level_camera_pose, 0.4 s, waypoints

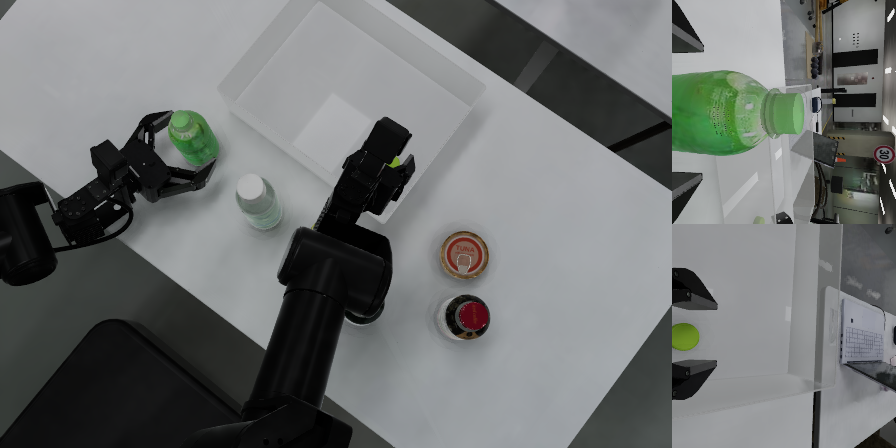R 88 969 284, 41 67 62, 84 0 -55, 46. L -219 969 315, 72 26 65, 67 0 -74, 96. Camera 1027, 0 98 18, 100 0 0
R522742321541567562584500445046 L445742329572526565567500426096

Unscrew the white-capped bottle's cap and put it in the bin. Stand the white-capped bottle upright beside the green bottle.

R511718311540568561584500445046 L434736311579526555557500418096
